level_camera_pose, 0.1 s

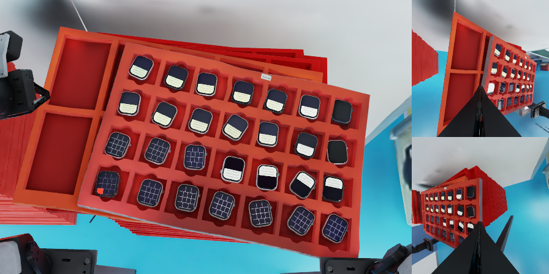R 400 759 220, -41 78 47, 83 54 -17, 0. L -287 718 303, 40 84 38, 90 -44 2, 0. Camera 850, 0 95 30, 100 0 0
R600690305459578547583554483000 L428679326540584538590456502000

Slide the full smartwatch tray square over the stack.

R596703305441555558561578488000 L434691330557574535578437505000
